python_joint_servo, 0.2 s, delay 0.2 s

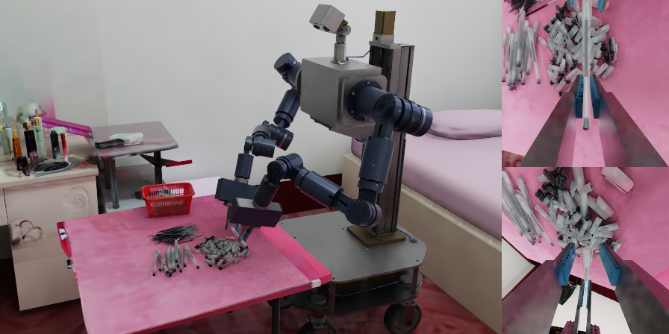R joints 136 -122 27 44 19 -61 -27, 444 98 76, 34 41 -85, -93 0 -37, 32. L joints -111 -75 144 -107 -25 80 34, 443 202 83, 25 -36 -90, -96 0 -26, 9. Camera 947 1678 908, -32 -88 -34, -94 34 0
right.servo_j([2.375, -2.134, 0.477, 0.771, 0.329, -1.072, -0.475])
right.gripper.move(0.032)
left.servo_j([-1.931, -1.304, 2.517, -1.875, -0.434, 1.400, 0.592])
left.gripper.move(0.009)

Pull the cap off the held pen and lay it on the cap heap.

right.servo_j([2.390, -2.154, 0.472, 0.725, 0.340, -1.047, -0.474])
right.gripper.move(0.000)
left.servo_j([-1.933, -1.304, 2.517, -1.871, -0.435, 1.399, 0.591])
left.gripper.move(0.000)
